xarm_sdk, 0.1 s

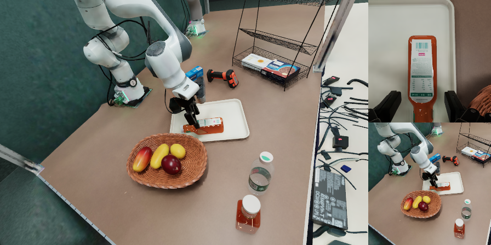R 539 -125 91, 20 11 -97, 44 -90 -1, 68. Camera 824 -542 635, -46 51 -73, 86 46 -21
arm.set_servo_cartesian([538.9, -124.8, 91.0, -179.7, -13.1, 26.3])
arm.set_gripper_position(849)

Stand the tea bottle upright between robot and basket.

arm.set_servo_cartesian([535.2, -123.7, 91.3, -179.7, -13.1, 26.3])
arm.set_gripper_position(850)
